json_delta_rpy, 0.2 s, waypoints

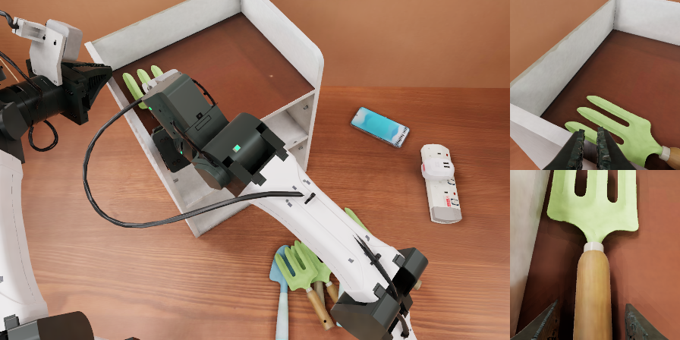R 367 170 336, 61 46 -65, 60 -80 0, 40. L 421 284 414, 80 -46 -39, -50 -86 -1, 7. Camera 4 7 861, 48 5 -87, 4 -100 -3

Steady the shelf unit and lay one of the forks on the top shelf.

{"right": {"position": {"x": -2.7, "y": -3.2, "z": 30.3}, "rotation": {"roll": 0.9, "pitch": -0.3, "yaw": 0.2}, "grip": 0.45}, "left": {"position": {"x": 1.5, "y": 0.7, "z": -6.8}, "rotation": {"roll": -0.4, "pitch": 1.2, "yaw": -0.3}, "grip": 0.07}}
